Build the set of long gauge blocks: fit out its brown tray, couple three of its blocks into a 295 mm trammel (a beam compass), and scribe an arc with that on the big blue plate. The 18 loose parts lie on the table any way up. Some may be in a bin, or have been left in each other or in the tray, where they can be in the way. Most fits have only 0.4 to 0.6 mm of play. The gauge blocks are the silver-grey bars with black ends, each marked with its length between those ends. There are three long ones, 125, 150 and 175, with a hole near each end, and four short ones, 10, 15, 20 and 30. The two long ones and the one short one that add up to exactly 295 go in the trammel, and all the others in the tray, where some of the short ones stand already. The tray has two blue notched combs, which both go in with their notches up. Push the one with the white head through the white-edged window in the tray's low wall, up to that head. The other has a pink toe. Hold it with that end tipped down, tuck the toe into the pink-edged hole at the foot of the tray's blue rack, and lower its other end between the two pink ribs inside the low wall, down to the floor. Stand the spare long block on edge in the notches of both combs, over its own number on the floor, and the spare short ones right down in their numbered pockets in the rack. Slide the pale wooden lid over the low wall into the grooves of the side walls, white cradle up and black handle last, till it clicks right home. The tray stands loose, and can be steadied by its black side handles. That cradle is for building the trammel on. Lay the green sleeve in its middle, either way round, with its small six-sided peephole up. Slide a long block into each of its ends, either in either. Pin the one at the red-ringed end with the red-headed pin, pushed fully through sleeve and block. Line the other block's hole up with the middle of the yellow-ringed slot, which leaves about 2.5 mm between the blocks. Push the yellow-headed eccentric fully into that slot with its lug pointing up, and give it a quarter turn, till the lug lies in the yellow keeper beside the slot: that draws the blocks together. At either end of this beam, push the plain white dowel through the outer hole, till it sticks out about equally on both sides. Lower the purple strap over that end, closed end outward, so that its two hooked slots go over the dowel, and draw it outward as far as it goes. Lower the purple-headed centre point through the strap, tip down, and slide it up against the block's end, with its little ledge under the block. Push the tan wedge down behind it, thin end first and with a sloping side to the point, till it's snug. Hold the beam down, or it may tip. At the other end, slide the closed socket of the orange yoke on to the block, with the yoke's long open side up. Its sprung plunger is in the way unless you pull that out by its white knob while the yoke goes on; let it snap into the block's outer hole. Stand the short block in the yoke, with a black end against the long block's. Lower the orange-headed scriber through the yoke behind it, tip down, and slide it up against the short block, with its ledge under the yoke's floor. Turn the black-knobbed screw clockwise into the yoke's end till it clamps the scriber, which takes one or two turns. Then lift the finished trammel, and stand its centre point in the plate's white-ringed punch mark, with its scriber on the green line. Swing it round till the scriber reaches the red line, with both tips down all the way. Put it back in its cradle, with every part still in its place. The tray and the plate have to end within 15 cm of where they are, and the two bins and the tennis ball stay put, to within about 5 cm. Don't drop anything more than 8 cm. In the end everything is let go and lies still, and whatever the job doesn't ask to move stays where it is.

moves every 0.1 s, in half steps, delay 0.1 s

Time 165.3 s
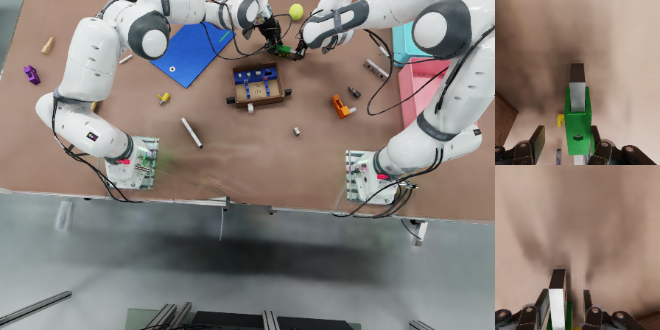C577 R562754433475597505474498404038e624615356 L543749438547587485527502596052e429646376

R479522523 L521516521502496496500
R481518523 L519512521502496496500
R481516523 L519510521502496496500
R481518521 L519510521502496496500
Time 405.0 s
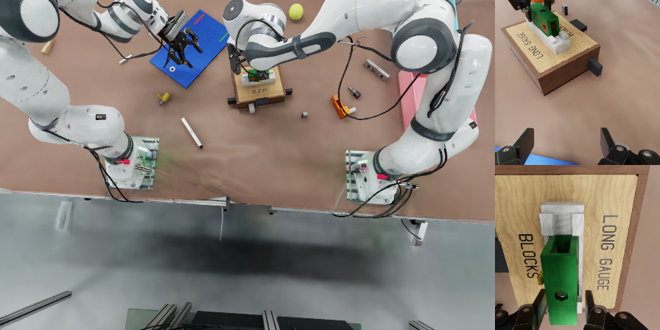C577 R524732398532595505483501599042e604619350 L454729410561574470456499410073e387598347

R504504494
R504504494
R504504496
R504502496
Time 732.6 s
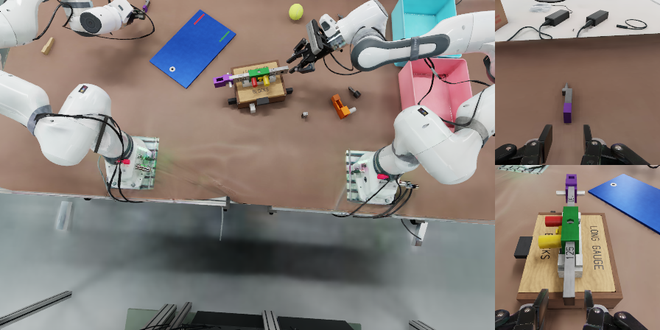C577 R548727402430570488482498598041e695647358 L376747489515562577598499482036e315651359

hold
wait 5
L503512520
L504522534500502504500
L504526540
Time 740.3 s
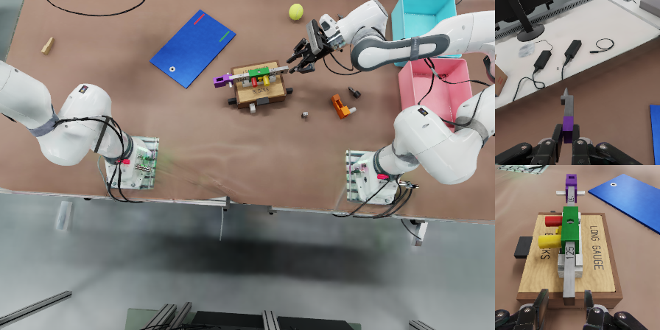C577 R548727402430570488482498598041e695647358 L391695486513568573588525461012e348605347

L545424441506530538490
L549432443506532538490
L553442447506534538490
L559440450508536536490
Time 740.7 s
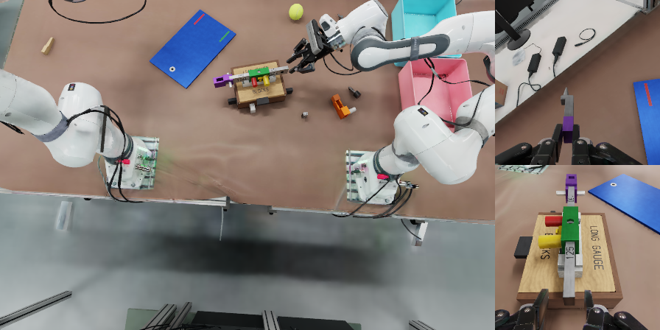C577 R548727402430570488482498598041e695647358 L399691474508572569575542448012e358597335

L547434477509528523490
L553424479511532521490
L557416477513536521490
L547410487515532513490
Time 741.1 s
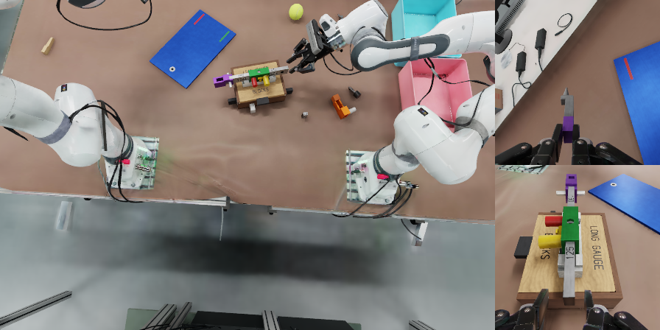C577 R548727402430570488482498598041e695647358 L406695464502576565558552438012e359595330

L553406481515536513490
L557402475515538517490
L545402487515532513490
L555402481515534515490
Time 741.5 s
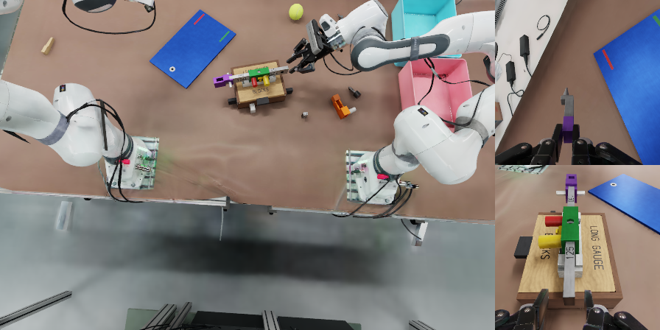C577 R548727402430570488482498598041e695647358 L412695456500578563541557429012e356596327

L559402476515538517490
L549402489517532511490
L555402483515536513490
L561402478513538515490
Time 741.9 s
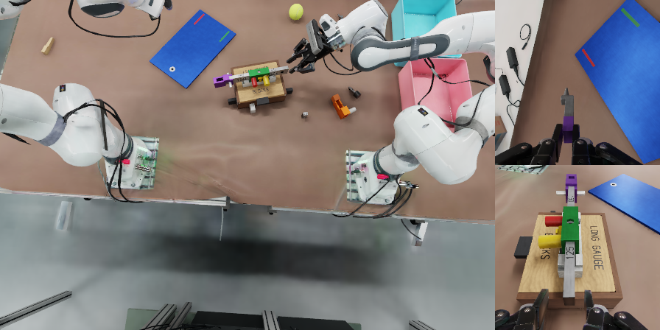C577 R548727402430570488482498598041e695647358 L419695448498579561523560423012e353597325

L549402489515532511490
L561402480513534511490
L571402474511538513490
L563404484510532507490
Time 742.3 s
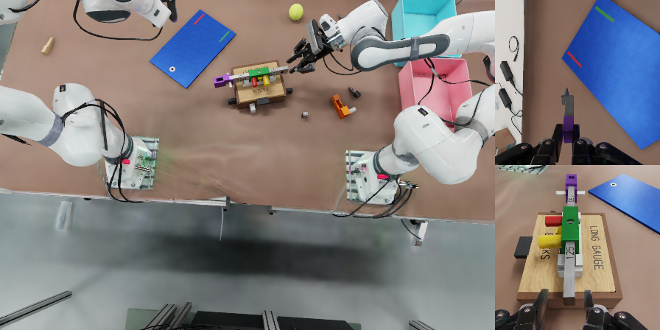C577 R548727402430570488482498598041e695647358 L424695441496579561503561421012e351597323

L571404478509534510490
L576406471505536512490
L565406482506530506490
L575406476504534508490
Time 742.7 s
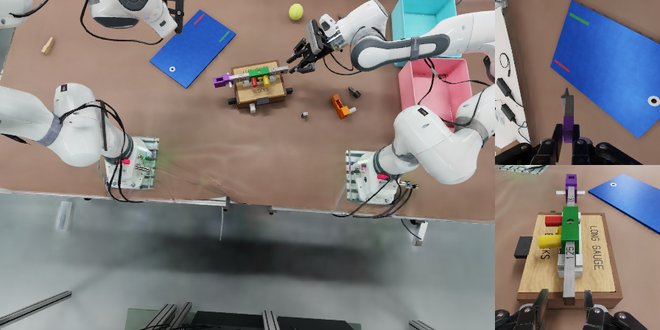C577 R548727402430570488482498598041e695647358 L430695433494580560483558421012e350597323

L578406469505538510490
L569408480504532506490
L576408471504534506490
L580408465503538510490
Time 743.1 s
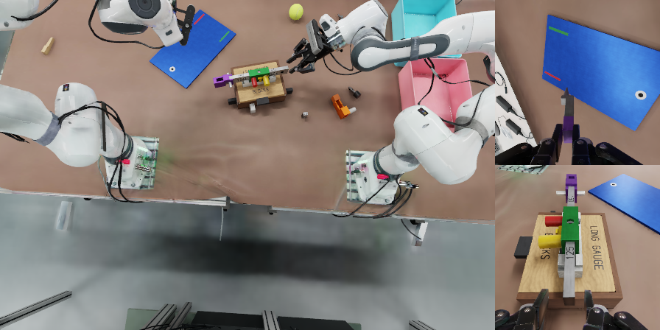C577 R548727402430570488482498598041e695647358 L437695426492581559465553423012e351597324

L571408478502532504490
L578408471502534506490
L584408467500538508490
L575408478502530502490
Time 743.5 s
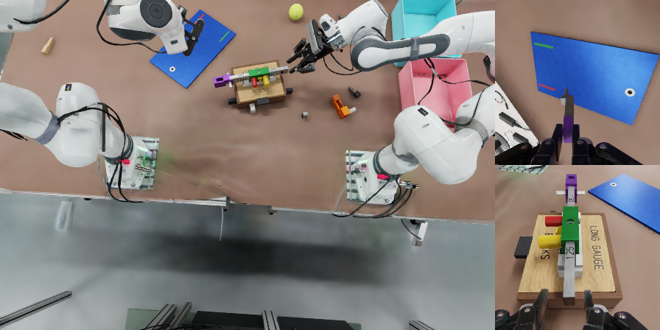C577 R548727402430570488482498598041e695647358 L443695418490582557447544427012e352597326

L583406473500534504490
L590406469500538506490
L581406481500532502490
L591406477500534504490
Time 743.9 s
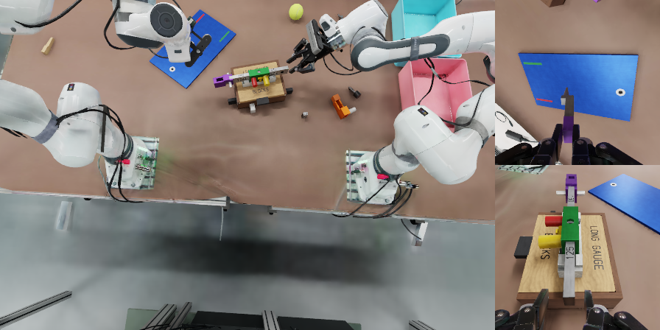C577 R548727402430570488482498598041e695647358 L449695409489583555432535435012e354597327

L596408470498536508490
L587408483500530504490
L597418478498532506490e516500525
L603428474498536508490e530496526
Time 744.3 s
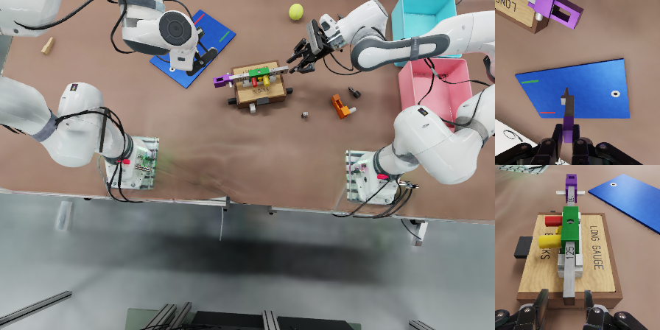C577 R548727402430570488482498598041e695647358 L454695401489584554420525445012e356596329

L595430482498530504490
L599442478496532506490
L603452476494534508490
L597450484496530504490
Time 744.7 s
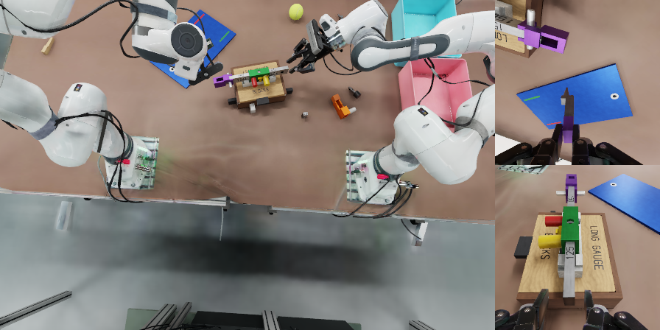C577 R548727402430570488482498598041e695647358 L460697393487584552411514457012e360595332

L599458484496530504490
L599460486496528502490
L599462488496526498490
L596456496498522494490
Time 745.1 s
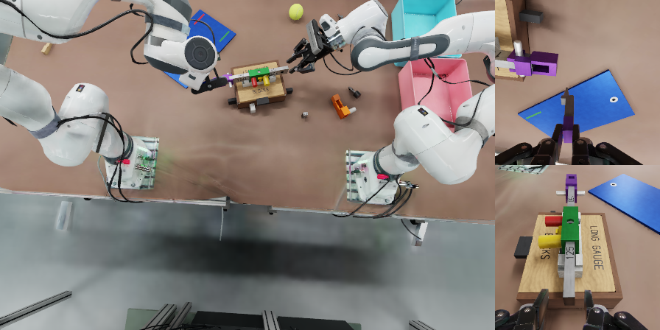C577 R548727402430570488482498598041e695647358 L464701387484585551405502468012e368594332

L590456505497518490490
L585456509497514486490
L583454511497512484490
L581452511499510484490
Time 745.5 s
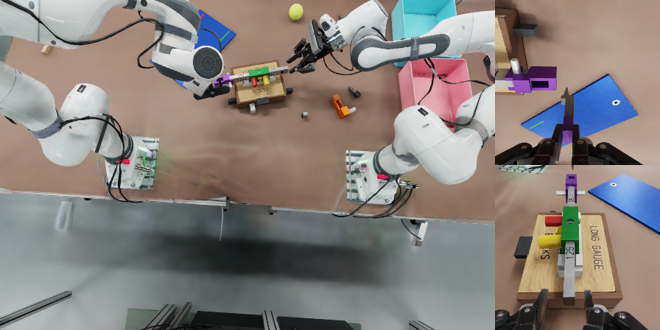C577 R548727402430570488482498598041e695647358 L467706385483584551404497473012e373593331

L581452509499510484490
L581452509499510484490
L581452507497510482490e505502510
L581452507497510482490e503502510
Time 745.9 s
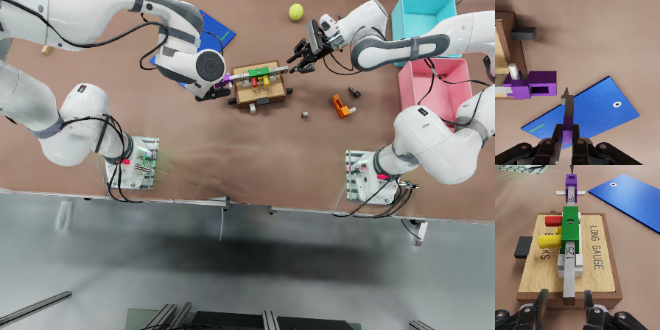C577 R548727402430570488482498598041e695647358 L467708384483584551403496474012e376593330

L579446509497510482490
L579442511499510482490
L577438511499510480490
L577436513499508480490
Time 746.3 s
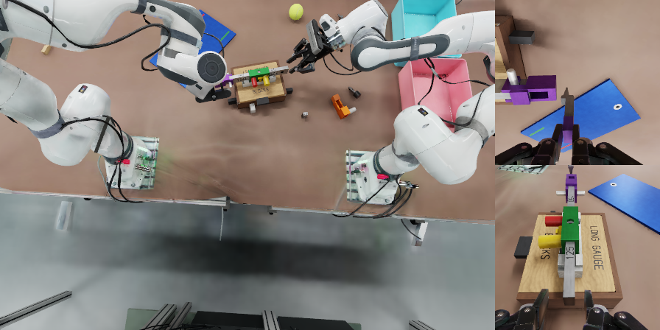C577 R548727402430570488482498598041e695647358 L467710384482585550403495475012e377593331

L577436513499508480490
L577436513499508480490
L567438512501508484490
L551450509501504488490
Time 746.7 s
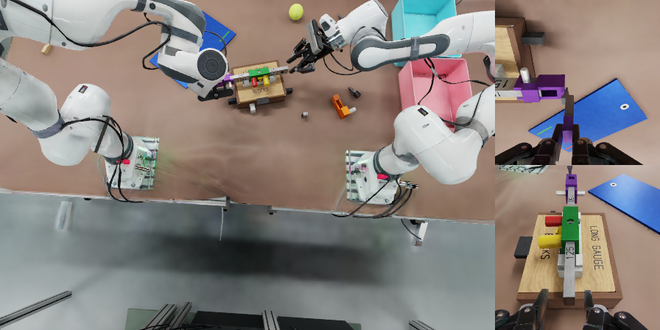C577 R548727402430570488482498598041e695647358 L472707385487585551403498477012e377593331

L528466504500502492490
L510484499
L496498498
L490504497
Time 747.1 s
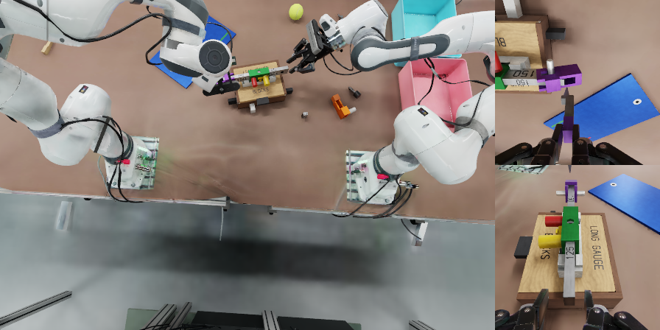C577 R548727402430570488482498598041e695647358 L478702386491585552402503479012e378593331

L490504495
L492504494
L492504494
L492504494
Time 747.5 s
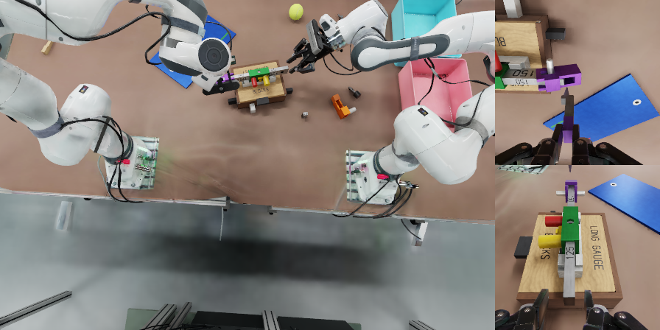C577 R548727402430570488482498598041e695647358 L478702386492586551402503479012e377593331

L494502496
L496500498
hold
hold
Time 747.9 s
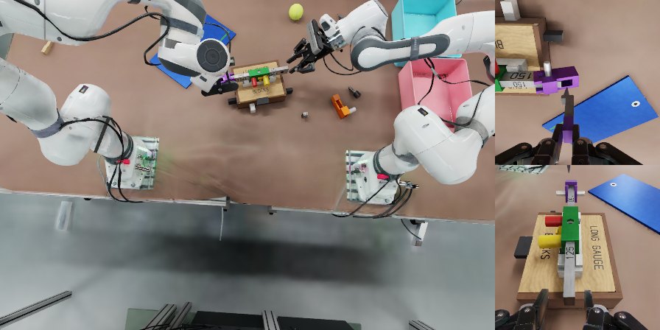C577 R548727402430570488482498598041e695647358 L477702385492586550402503479012e376593331

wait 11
L506502506500500506490
L512504507499500514490
L519506509497500520490
L527508512497498524490
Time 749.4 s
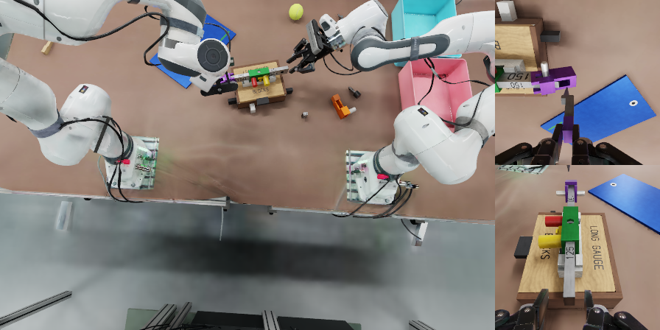C577 R548727402430570488482498598041e695647358 L476702385490586549402500479012e377593331

L529510516501498522490
L531514520503498524490
L531514522501498524490
L527514520501498522490
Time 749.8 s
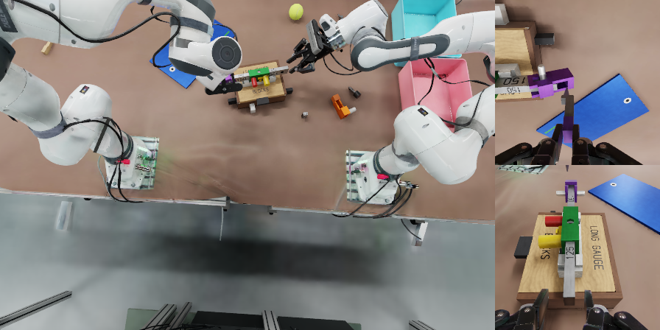C577 R548727402430570488482498598041e695647358 L478702385482586547403491480012e384593328

L523508521503498516490
L517506519503498510490
L513504515502498506490
L509504513
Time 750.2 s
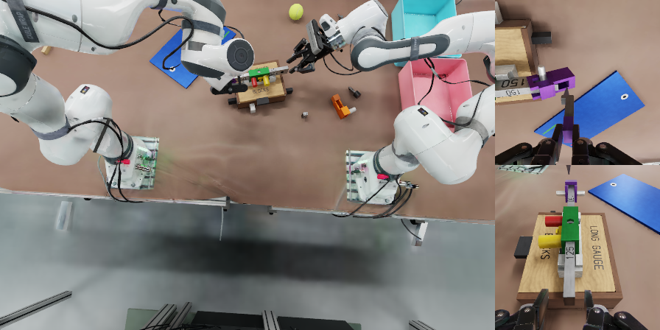C577 R548727402430570488482498598041e695647358 L480704386476585548403485479012e392593325

L507502512
L507502512
L506502508
L506504504
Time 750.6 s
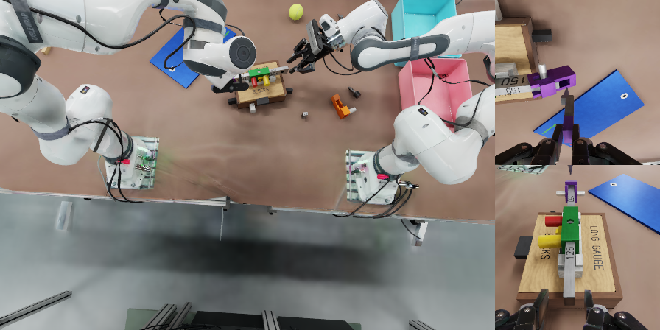C577 R548727402430570488482498598041e695647358 L481704387475585547404484479012e394593324

L504504500
hold
hold
hold
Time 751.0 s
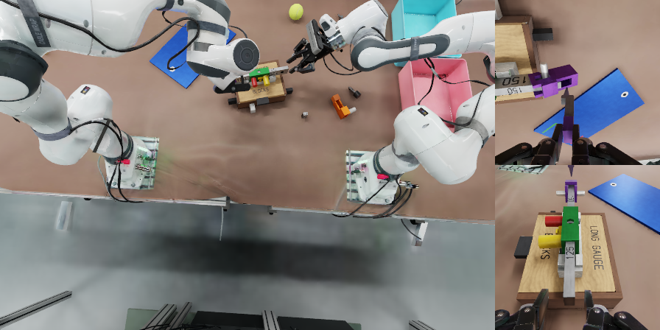C577 R548727402430570488482498598041e695647358 L482704387474584548404483479012e396593323

hold
hold
hold
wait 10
L496502500
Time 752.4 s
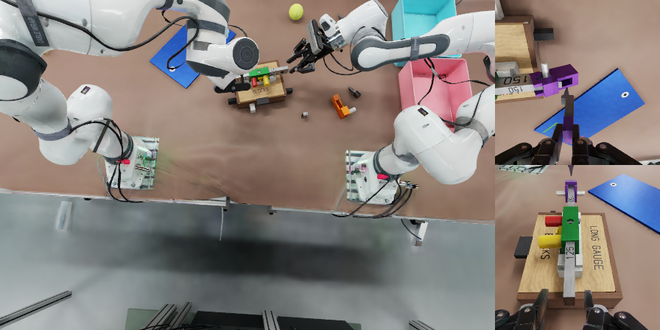C577 R548727402430570488482498598041e695647358 L482704387475584548404483479012e396593324

L496502500
L496502500
L496502498
L496502498
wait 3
